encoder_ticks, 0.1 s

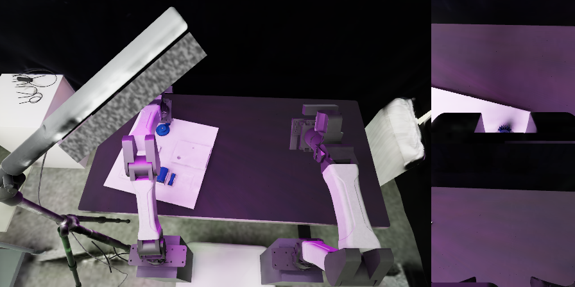R joints 1 73 73 -41 0 0, 343 -243 239, 75 2 -66, 2 -100 0, 73. L joints 4 137 114 -34 1 3, 557 281 31, 54 1 -84, 0 -100 -1, 12. Camera -105 27 998, 50 3 -87, 3 -100 -2
2058,2881,2874,1586,2048,2046,73,2088,3610,3344,1664,2065,2083,12

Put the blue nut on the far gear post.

2058,2881,2874,1586,2048,2046,73,2088,3611,3342,1666,2061,2083,30
